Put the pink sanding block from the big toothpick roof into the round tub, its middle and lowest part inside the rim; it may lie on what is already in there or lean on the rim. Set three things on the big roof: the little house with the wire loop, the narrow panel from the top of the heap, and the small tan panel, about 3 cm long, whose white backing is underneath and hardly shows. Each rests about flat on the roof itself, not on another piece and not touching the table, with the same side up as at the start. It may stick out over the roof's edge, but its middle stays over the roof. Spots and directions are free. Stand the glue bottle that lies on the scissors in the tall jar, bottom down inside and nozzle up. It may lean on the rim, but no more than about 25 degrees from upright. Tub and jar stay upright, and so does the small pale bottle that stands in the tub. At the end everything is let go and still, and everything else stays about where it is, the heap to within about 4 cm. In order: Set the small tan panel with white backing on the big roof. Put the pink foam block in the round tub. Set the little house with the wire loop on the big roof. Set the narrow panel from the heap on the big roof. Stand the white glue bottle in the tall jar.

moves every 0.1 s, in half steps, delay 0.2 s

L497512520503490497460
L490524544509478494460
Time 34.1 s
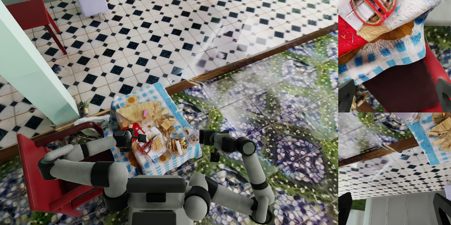C559 R555719349501582558400501501089e597716264 L445772352498600499503499400089e393685298

L483542568514458489474
L483554573514446483495
L484560569513442482500e503580523
L485560562513440482500e506586514
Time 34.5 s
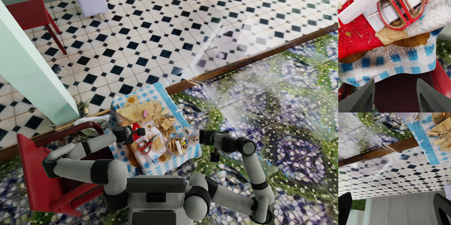C559 R555719349501582558400501501089e597716264 L444777364505600508524507403046e393693301

L485554562516440482500
L487554561516440482500
L486562551511440480500
L488560554513440479500
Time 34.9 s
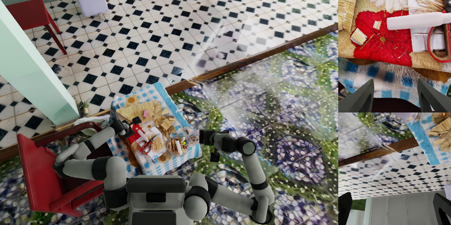C559 R555719349501582558400501501089e597716264 L441785380512596526563513424047e394711304

L490560558516440479500
L494562562516442479500
L495562561514446480500
L494558562513452482500e588594503
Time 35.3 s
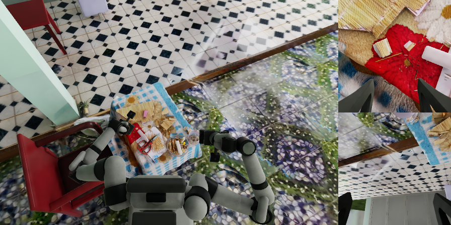C559 R555719349501582558400501501089e597716264 L437796393510590542591509459047e402733303

L494546548509466486500e579574503
L501544530504476490500
L506528511501490493500
L496510504
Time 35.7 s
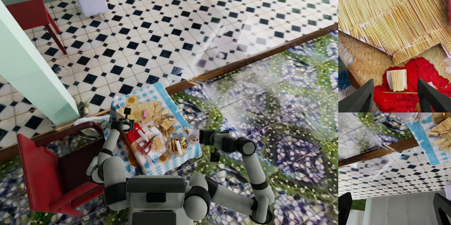C559 R555719349501582558400501501089e597716264 L436805405505585552599501489047e416749304

L487500501
L487498501
L487500501
L489500500
L494500500
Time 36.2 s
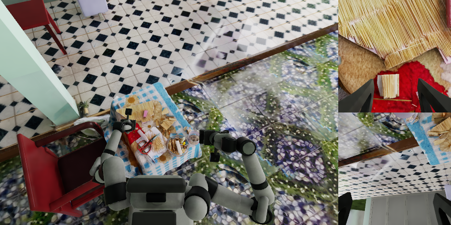C559 R555719349501582558400501501089e597716264 L437808406506585553600499491047e419751304

hold
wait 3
L499514499
L497526497499498501500
L499536496e527522493
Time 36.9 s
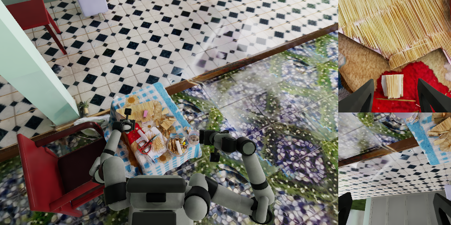C559 R555719349501582558400501501089e597716264 L436807406505584553600499492047e419751304

L507536496e534528492
L514530494
L507526496
L504516499
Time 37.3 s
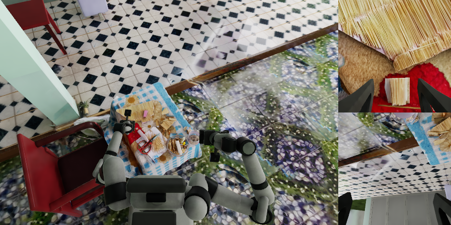C559 R555719349501582558400501501089e597716264 L435813406503584554600501492047e422753303

L506508500e525516494
L506506500500498500463e530520493
L510508496499498499463
L510504496499500499478
